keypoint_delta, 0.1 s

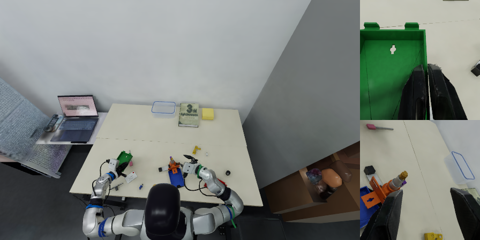R 2 806 341, -70 38 61, 34 -57 74, 48. L -348 885 359, 42 44 79, 90 -15 -40, 2. Camera 1021, -2 79 62, 100 2 0

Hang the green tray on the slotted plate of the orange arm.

R497503496505496512498492499 L516485505511493496520492494
